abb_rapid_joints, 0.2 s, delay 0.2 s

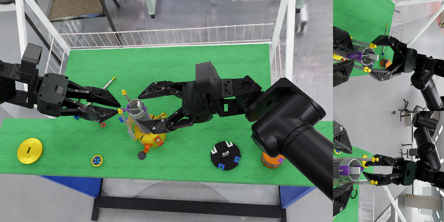R joints -49 -48 76 -86 -56 -12 52, 439 6 206, -7 98 -20, 100 7 0, 56. L joints -37 52 -43 -106 43 35 -57, 437 60 213, -1 -88 -47, -98 -9 19, 15. Camera 160 -200 874, 38 19 -91, 10 -98 -16
T_ROB_R: MoveAbsJ [-48.6,-47.8,76.0,-85.7,-55.5,-12.3,51.7], vmax, fine, tool0;
T_ROB_R: g_MoveTo 56.5;
T_ROB_L: MoveAbsJ [-36.5,51.6,-43.2,-105.8,43.5,34.8,-56.7], vmax, fine, tool0;
T_ROB_L: g_MoveTo 15.3;

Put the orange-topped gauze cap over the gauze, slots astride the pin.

T_ROB_R: MoveAbsJ [-46.2,-56.9,75.6,-89.9,-56.6,-14.0,50.4], vmax, fine, tool0;
T_ROB_R: g_MoveTo 70.7;
T_ROB_L: MoveAbsJ [-35.7,58.9,-40.2,-109.5,45.4,34.0,-58.1], vmax, fine, tool0;
T_ROB_L: g_MoveTo 15.9;
